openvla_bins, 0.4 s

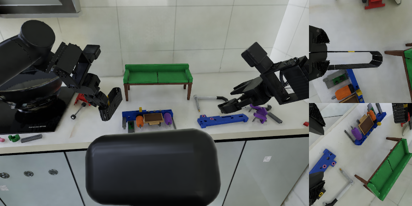R 247 -10 673, -41 19 89, 69 -58 44, 71. L -214 4 759, 12 51 85, 97 12 -21, 2. Camera 562, 0 -83 -55

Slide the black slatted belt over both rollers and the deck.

120 125 123 157 116 106 220 157 116 93 142 153 139 0
